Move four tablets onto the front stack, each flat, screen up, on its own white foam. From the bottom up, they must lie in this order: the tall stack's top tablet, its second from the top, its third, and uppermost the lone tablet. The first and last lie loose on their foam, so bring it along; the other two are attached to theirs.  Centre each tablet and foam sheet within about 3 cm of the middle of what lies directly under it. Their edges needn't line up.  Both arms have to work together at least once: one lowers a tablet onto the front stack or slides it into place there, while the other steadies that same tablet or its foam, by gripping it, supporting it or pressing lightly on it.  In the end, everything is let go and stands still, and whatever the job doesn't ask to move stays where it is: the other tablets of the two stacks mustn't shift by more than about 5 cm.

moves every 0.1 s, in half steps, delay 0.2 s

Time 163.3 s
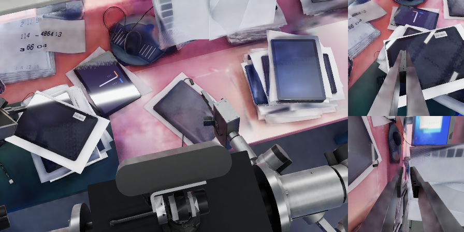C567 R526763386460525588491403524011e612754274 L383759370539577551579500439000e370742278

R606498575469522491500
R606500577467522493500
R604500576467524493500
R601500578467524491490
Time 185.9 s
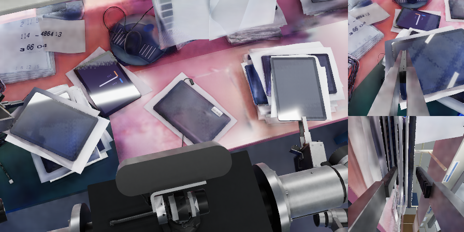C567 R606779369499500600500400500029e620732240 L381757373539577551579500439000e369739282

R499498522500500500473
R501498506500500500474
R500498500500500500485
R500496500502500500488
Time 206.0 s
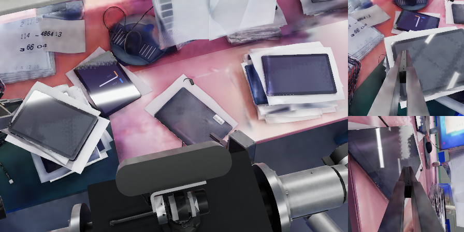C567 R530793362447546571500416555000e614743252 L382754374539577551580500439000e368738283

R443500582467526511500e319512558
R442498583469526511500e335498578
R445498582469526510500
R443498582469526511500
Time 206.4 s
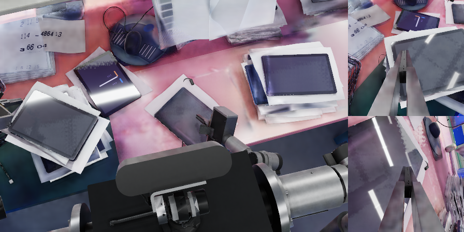C567 R518794382459562567521435573000e570746262 L382754374539577551580500439000e368738283

R441498581469526511500
R443500580467526509500
R443498580469524510500e463486631
R456504568469524510500e491494623
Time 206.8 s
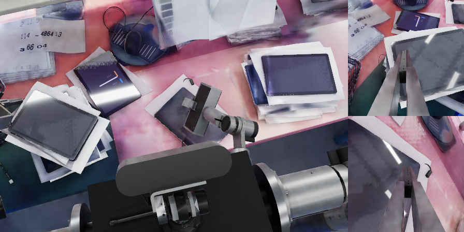C567 R508796397466573559540455580000e547742281 L382754374539577551580500439000e368738283

R472512559470524508500
R475518546470526508500
R479518538470526508500
R482520535469524510500e516474602
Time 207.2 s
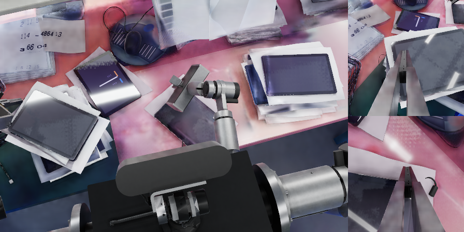C567 R499800411471585543561482577000e541736309 L382754374539577551580500439000e368738283

R484522535469524510500e528470605
R495518523485512503500
R502510511
R502514500
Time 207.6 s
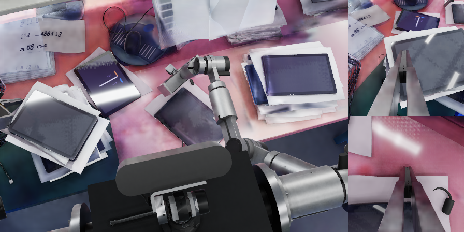C567 R495804417471590531573500569000e543731326 L382754374539577551580500439000e368738283

R500510500
R500506500
R500506500
R500504500
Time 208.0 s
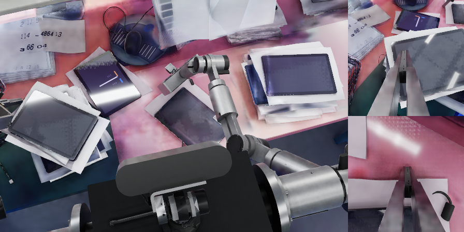C567 R495806417471591531572499569000e544731328 L382754374539577551580500439000e368738283

hold
R500500500500500500500
hold
hold
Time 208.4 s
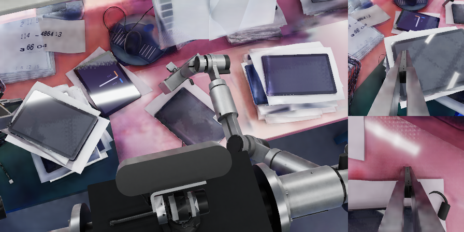C567 R496805418471590532573499568000e544731327 L382754374539577551580500439000e368738283

hold
R500502498
R501504494498500500500
R502504492
R504504493
R505504489
R505502487
R508502481
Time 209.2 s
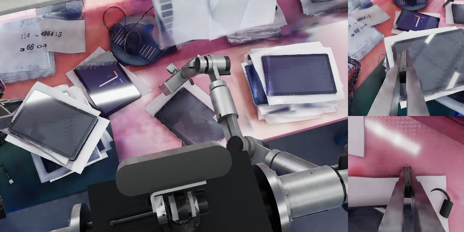C567 R497806417472591532573499568000e544731326 L382754374539577551580500439000e368738283

R511502478
R512502474
R514504472
R512504474e510520475
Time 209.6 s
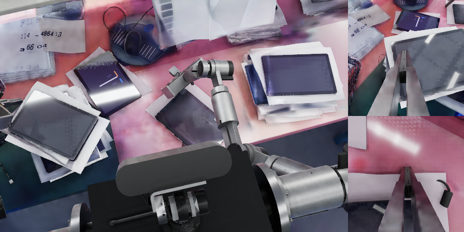C567 R499805414471590532573499568000e543734322 L382754374539577551580500439000e368738283

R509504477e512518482
R507504487
R503502497
R500504498
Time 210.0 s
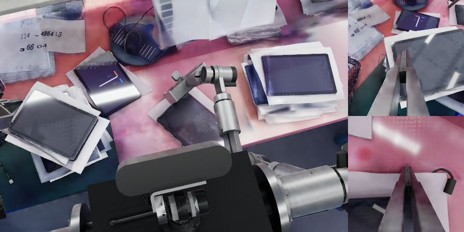C567 R500805410471590533573499568000e544736317 L382754374539577551580500439000e368738283

R501504496
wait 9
R507502489
R511502480
R515504471
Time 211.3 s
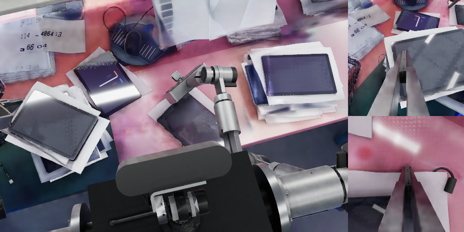C567 R501805409471590533573499568000e544737316 L382754374539577551580500439000e368738283

R518504463
R520504457
R520506455e515522458
R517504463e520522467
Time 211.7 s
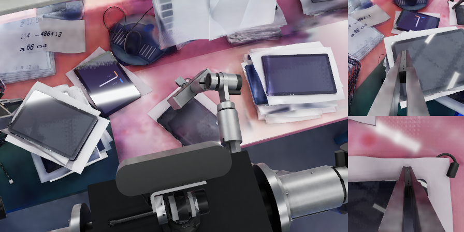C567 R504805403471590533573498568000e544739310 L382754374539577551580500439000e368738283

R518506467
R513478478498500500514
R509450488498500500507
R514456474512490501500
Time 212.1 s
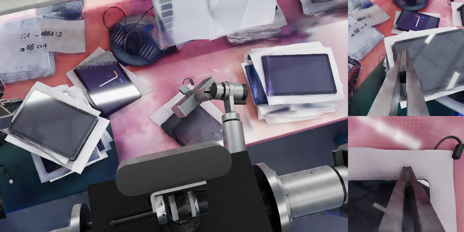C567 R508804395471591531573499568006e547743301 L382754374539577551580500439000e368738283

R524470456524480501500e541534419
R534488440529476500500e565542400
R539500435531472499500
R539500435531474499500
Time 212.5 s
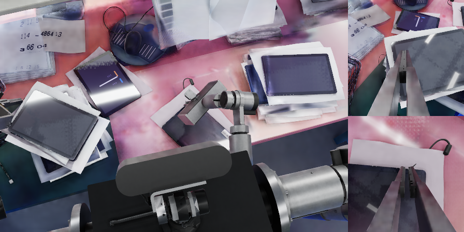C567 R513796387467585541564488576005e553746288 L382754374539577551580500439000e368738283

R539498435531474499500
R540500433531474499500
R539500435533474499500
R541500435531472501500
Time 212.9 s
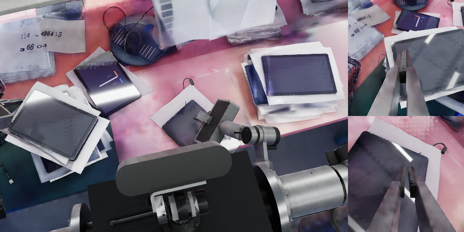C567 R520795375459575552549470582005e570750268 L382754374539577551580500439000e368738283

R543500436531472499500
R543498438533474499505
R545500438531474499505
R545502446534478495505
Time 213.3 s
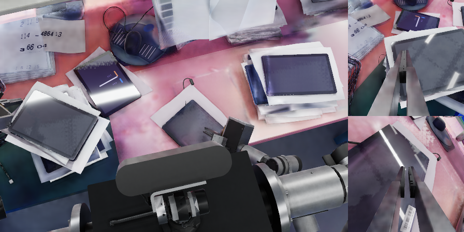C567 R528793362447560560531448580007e600747253 L382754374539577551580500439000e368738283

R541504454537484492500e637448520
R540502458539488490500
R542502458539488490500
R541500462541488493505
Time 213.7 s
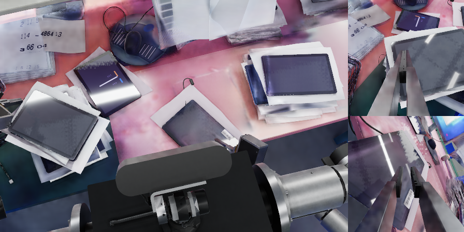C567 R537793350439543567516424564012e634736255 L382754374539577551580500439000e368738283

R542502460541486491505
R542502460539486490505
R539502462539486490500
R539500462541486493500
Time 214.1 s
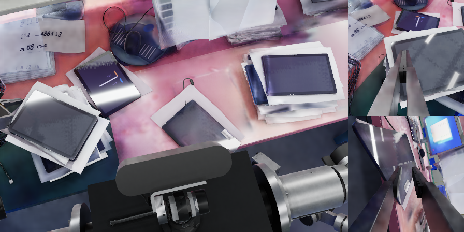C567 R546793341435526571505408539019e647730262 L382754374539577551580500439000e368738283

R540500460539486492500
R530520468536488494507e478522497
R522540476533492499507e454546502
R506550491520496504506
